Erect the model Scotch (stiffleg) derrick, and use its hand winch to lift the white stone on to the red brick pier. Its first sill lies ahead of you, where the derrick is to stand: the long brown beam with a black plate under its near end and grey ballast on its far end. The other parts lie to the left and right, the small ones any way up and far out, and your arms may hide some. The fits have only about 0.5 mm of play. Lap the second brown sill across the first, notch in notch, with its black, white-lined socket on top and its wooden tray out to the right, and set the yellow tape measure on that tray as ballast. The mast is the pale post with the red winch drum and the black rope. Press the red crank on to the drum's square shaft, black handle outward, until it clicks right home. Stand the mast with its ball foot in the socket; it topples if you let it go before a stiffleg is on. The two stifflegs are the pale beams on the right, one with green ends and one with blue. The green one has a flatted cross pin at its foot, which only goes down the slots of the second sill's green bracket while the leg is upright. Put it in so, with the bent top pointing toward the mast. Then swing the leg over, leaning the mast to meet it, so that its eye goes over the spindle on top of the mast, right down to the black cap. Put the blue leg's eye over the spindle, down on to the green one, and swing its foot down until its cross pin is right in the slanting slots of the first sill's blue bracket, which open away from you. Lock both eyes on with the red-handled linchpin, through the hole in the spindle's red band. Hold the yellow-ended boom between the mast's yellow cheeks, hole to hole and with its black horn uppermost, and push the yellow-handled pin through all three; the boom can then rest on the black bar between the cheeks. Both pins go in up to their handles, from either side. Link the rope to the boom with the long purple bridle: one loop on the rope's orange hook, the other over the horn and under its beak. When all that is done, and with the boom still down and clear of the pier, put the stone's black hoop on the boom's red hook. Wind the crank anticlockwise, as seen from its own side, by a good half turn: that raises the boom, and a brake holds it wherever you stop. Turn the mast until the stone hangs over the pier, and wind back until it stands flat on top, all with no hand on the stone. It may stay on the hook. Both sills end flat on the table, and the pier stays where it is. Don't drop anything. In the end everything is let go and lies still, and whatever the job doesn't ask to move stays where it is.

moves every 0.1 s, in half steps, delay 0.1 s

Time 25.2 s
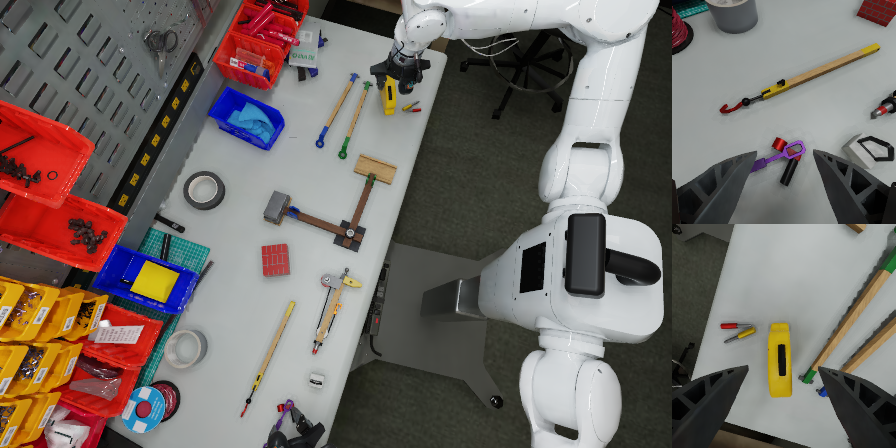C574 R542707413496599516401498489060e619616384 L472722205467584543579499562049e574653163

R505500511e497484488 L501504494499514504500
R508498517504498499500 L503504497499520504500
R508500519 L503504495499522504500
R505500511 L501506494498514502500
R504500509502498500500 L501504494499518506500
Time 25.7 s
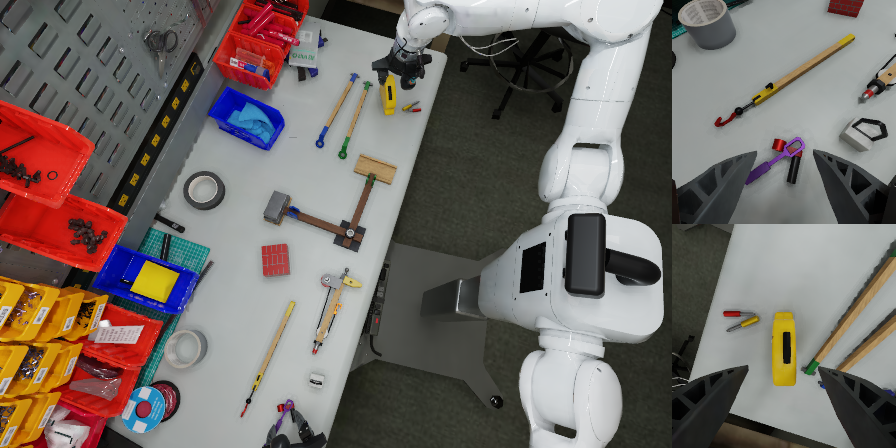C574 R543707416496598518401498487060e619615383 L473722205470582549588504547049e571651164

R505498511e498490492 L503502495500530510500
R504500507e496490491 L504504491500534510500
R505500505 L502504491502534510500
R502502502 L501506494501518504500
L501510494
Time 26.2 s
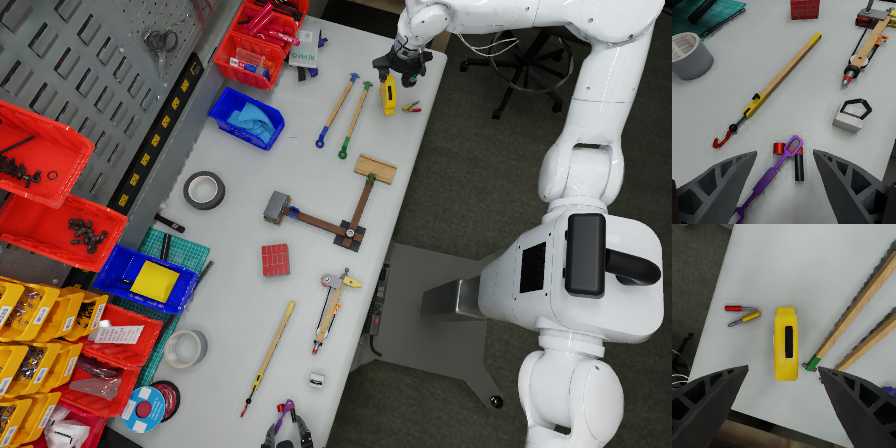C574 R543706418496598519401498486060e618614382 L473721204477578558597512523049e567649166

L502506500
L502504500
L502504500
L502504500
hold
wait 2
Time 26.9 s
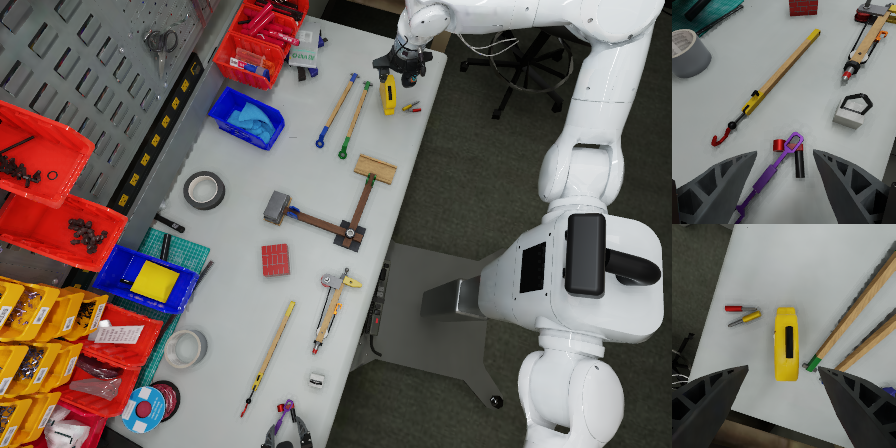C574 R543706418496598519401498486060e618614382 L473721203478579558597511522049e565649167

hold
R497520507496496499500 L498520502
R492540512492492500500 L495540505502500500500
R493546514492494500500 L495548507
R494536510492496500500 L497546505502500500500
R494528508494496499500 L497536507
R495524505 L499528504
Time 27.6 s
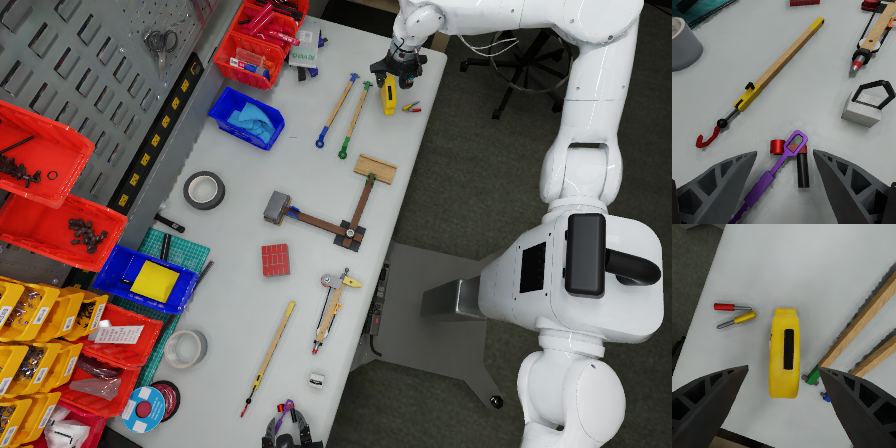C574 R542715420496599513402498481060e615618385 L472730205478578559597511522049e563650168

R497520503 L497520507
R498514500 L497514507
R498512500 L497510505
R496512501 L497506505
R498514500 L498506502
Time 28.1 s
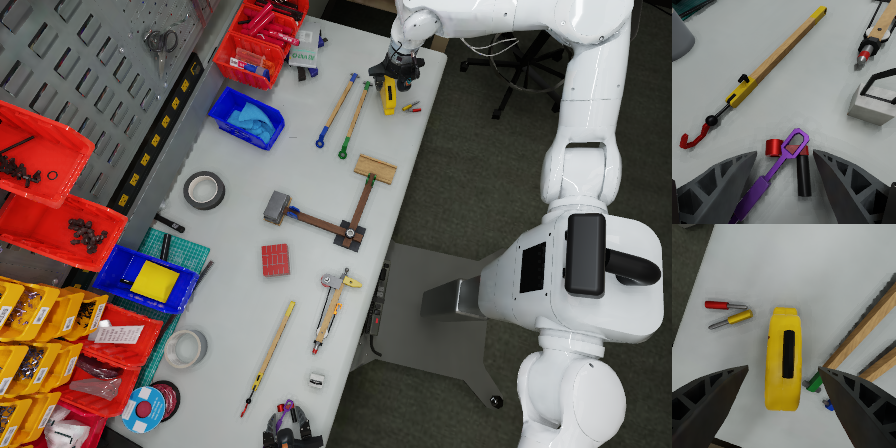C574 R542720421496599512402498480060e613620386 L471734206478578559597511522049e561651169

R498510500 L498504502
R498508500 L498502502500500500480
R498510500 L498500502500500500480
R498506500500500500460 L498500500500500500489
R498502498500500500460 L498498500500500500490
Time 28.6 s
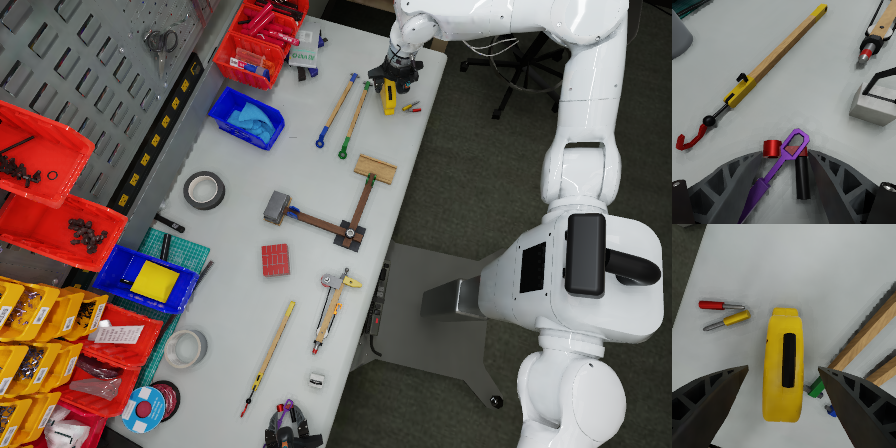C574 R542722422496599512402498480053e613621387 L471735207478578559597511522040e561651170

R498498498500500502465 L500498500500500500490
R498498498500500502480
R498500500500500500480
R498500500500500500480
hold
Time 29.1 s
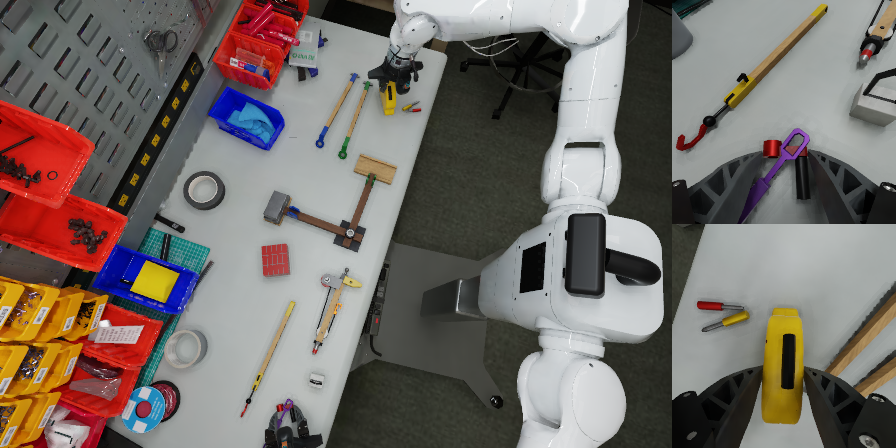C574 R541722421496599512402498480031e613621387 L471735207478578559597511522040e561651170

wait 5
R500480498
R499460496
R489452449502474502490
R480456404505448503490
R473470363505432505490
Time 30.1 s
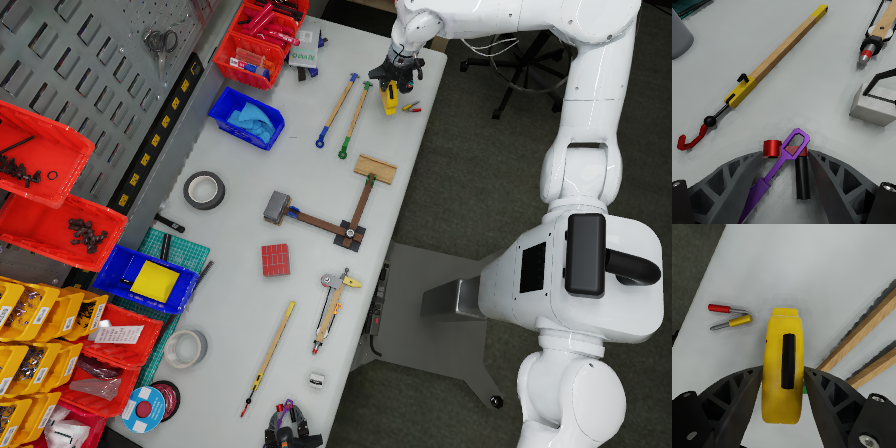C574 R540716415494599512405498469031e615618385 L471735207478578559597511522040e561651170

R473478352507426505490
R475482344505424503490
R473482346505424503490
R475488360505432505490e491500498
R480496373505438503490e482502500
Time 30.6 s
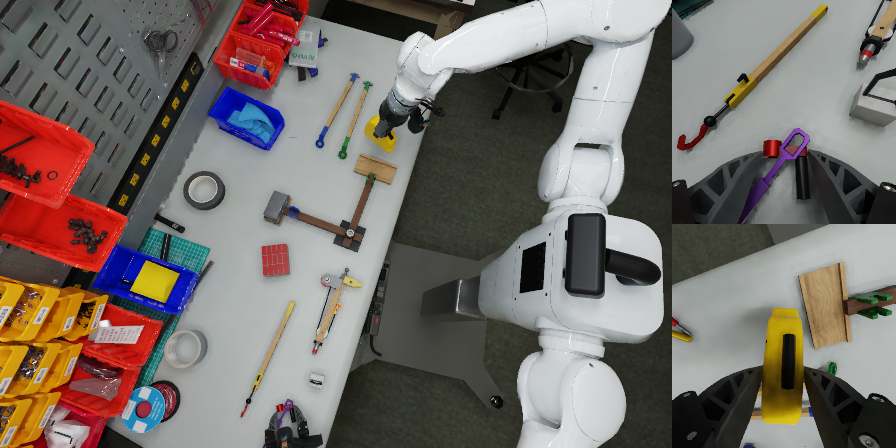C574 R533711378483598510444498417031e619614382 L471735207478578559597511522040e561651170

R489522423502464502490
R495542470500486500490
R501542496
R501530496
R500514498
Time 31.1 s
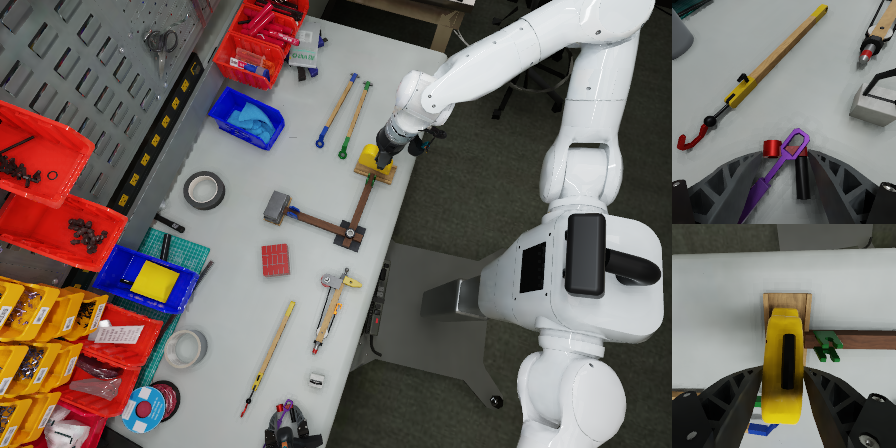C574 R531717365480598507464499407031e615616383 L471735207478578559597511522040e561651170

hold
hold
hold
R498502500
R498506500
R500508500
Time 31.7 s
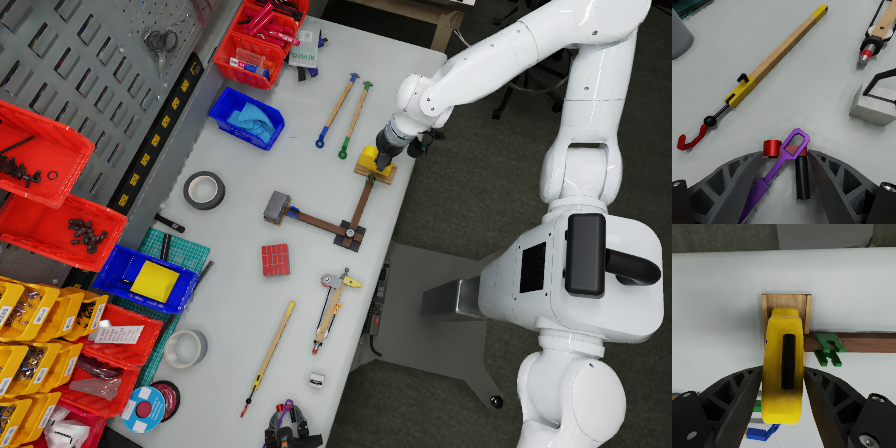C574 R531719365480598507464499407031e614617384 L471735207478578559597511522040e561651170

R500508500
R502510498
R502510500
R500500500
R500500500
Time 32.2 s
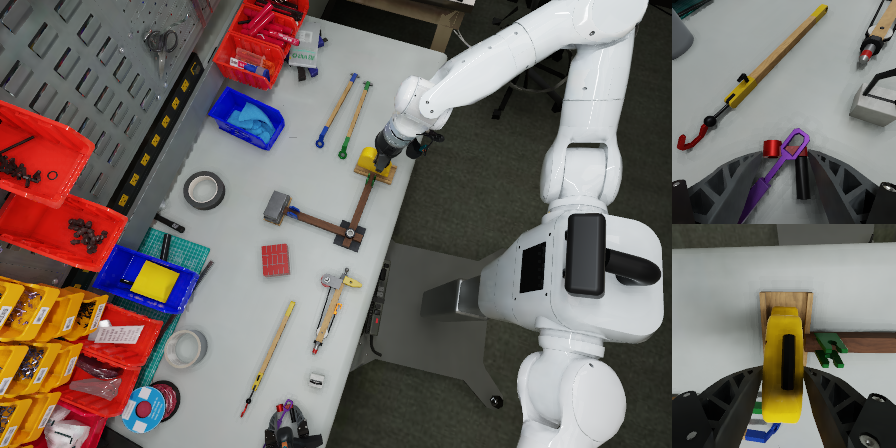C574 R531720365479598507464499407031e614617384 L471735207478578559597511522040e561651170

hold
hold
hold
hold
R500500502500500502520
R500500500500500502520
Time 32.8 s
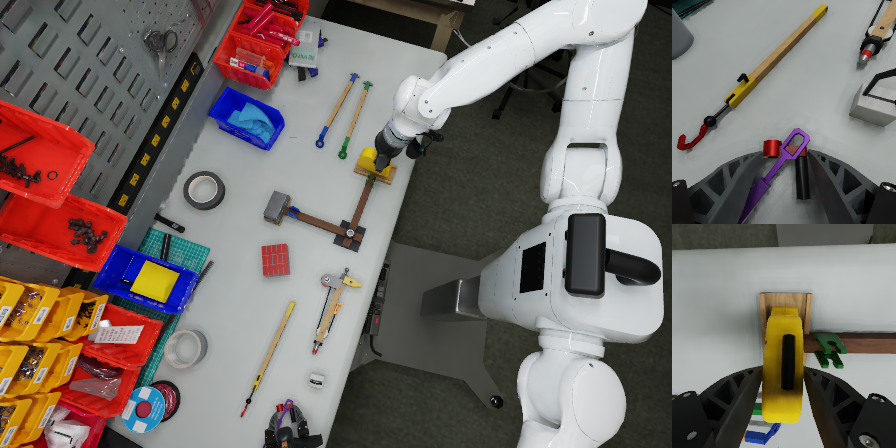C574 R531720365479598507464499407033e614617384 L471735207478578559597511522040e561651170

R502502500500500500514
R504504499
hold
hold
hold
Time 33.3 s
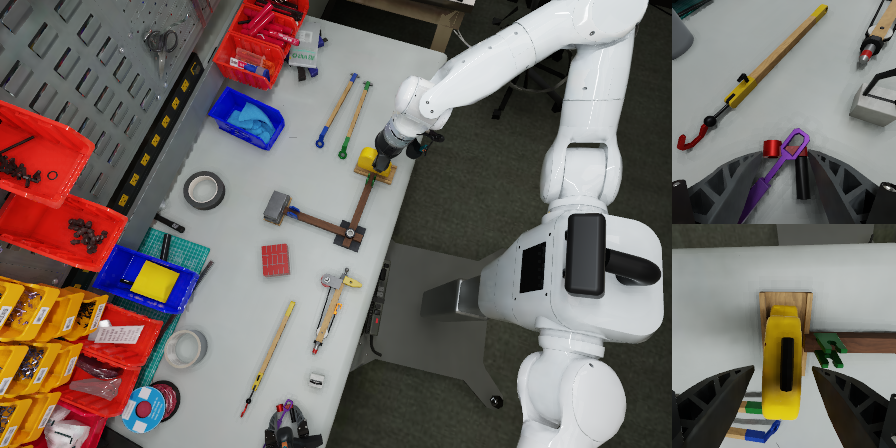C574 R531720365479597507464499407049e614617384 L471735207478578559597511522040e561651170

R502484500
R506468499
R505450503504494501481
R506442507506488501481
R498454517512480499490
